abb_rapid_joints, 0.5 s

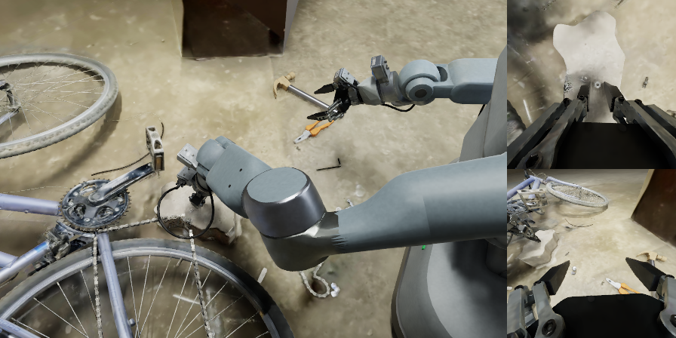R joints -91 67 22 116 21 -25 9, 429 -208 247, 83 12 -55, 14 -99 0, 101. L joints -2 -69 79 -53 -121 27 -29, 618 143 99, 32 -3 -95, -9 -100 0, 24. Camera 247 559 1052, 24 -51 -83, -90 -43 0
T_ROB_R: MoveAbsJ [-90.6,66.6,22.3,116.0,20.6,-25.4,8.7], vmax, fine, tool0;
T_ROB_R: g_MoveTo 101.4;
T_ROB_L: MoveAbsJ [-2.2,-68.7,78.7,-53.1,-120.8,27.0,-29.1], vmax, fine, tool0;
T_ROB_L: g_MoveTo 24.2;

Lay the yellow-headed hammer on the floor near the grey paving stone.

T_ROB_R: MoveAbsJ [-87.8,66.7,24.6,113.4,23.3,-29.9,8.8], vmax, fine, tool0;
T_ROB_R: g_MoveTo 86.8;
T_ROB_L: MoveAbsJ [-4.9,-64.6,78.3,-61.1,-122.5,26.9,-33.3], vmax, fine, tool0;
T_ROB_L: g_MoveTo 25.6;
